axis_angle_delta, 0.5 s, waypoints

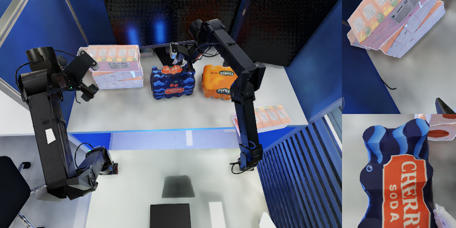R 404 -16 180, -10 62 -78, 99 9 -6, 88. L 253 341 307, 70 -1 -72, -51 -70 -49, 87. Camera -181 38 828, 47 -2 -88, -3 -100 1

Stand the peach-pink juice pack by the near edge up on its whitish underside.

right position: -5.2 -13.7 5.7; rotation: 0.30 0.53 -0.79 28.3
left position: 0.0 0.0 0.0; gripper: 8.8
